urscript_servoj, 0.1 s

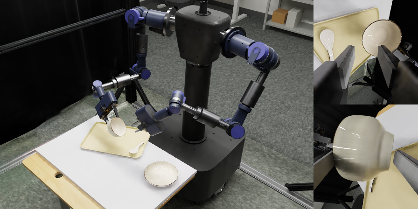R joints 101 -95 -55 -82 67 84 -34, 499 -188 161, 40 88 -26, 43 -43 -80, 77. L joints 54 87 -56 -89 -44 71 -68, 498 -6 204, 16 -73 -67, 13 -65 75, 31. Camera 1499 1040 1343, -62 -55 -56, -67 75 0
servoj([1.7655, -1.6528, -0.9565, -1.4225, 1.1678, 1.4655, -0.6010]) # right
rq_move(36) # right
servoj([0.9351, 1.5117, -0.9815, -1.5547, -0.7669, 1.2337, -1.1807]) # left
rq_move(168) # left

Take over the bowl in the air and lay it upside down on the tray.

servoj([1.7340, -1.6153, -0.9843, -1.4465, 1.1685, 1.4158, -0.7465]) # right
rq_move(150) # right
servoj([0.9362, 1.5152, -0.9754, -1.5522, -0.7651, 1.2361, -1.1811]) # left
rq_move(171) # left
